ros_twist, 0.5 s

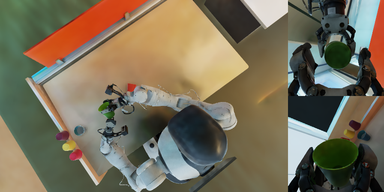R 440 270 402, 28 95 -14, 48 -27 -84, 84. L 379 257 366, 50 -68 53, 52 -25 -82, 91. Camera 252 102 1454, 10 -7 -99, -60 -80 0

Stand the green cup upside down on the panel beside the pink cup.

right_twist: {linear: {x: 0.000, y: 0.000, z: 0.001}, angular: {x: 0.00, y: 0.00, z: 0.00}}
right_gripper: {position: 0.043}
left_twist: {linear: {x: 0.024, y: -0.002, z: 0.012}, angular: {x: -0.01, y: -0.03, z: 0.00}}
left_gripper: {position: 0.092}
